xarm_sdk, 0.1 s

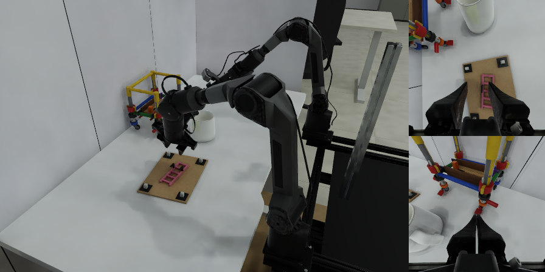R 454 -180 70, 69 41 -59, 51 -86 -1, 0. L 373 156 87, 22 -36 -91, -97 4 -25, 43. Camera -31 842 643, 34 -77 -55, -91 -41 0
right.set_servo_cartesian([453.6, -179.8, 70.1, -179.1, -53.9, 29.6])
right.set_gripper_position(0)
left.set_servo_cartesian([373.1, 156.5, 86.8, -164.8, -19.8, -97.7])
left.set_gripper_position(368)

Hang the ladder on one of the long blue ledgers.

right.set_servo_cartesian([453.5, -179.8, 70.0, -178.9, -53.9, 29.5])
left.set_servo_cartesian([362.1, 162.3, 80.1, -166.5, -18.4, -99.1])
left.set_gripper_position(384)
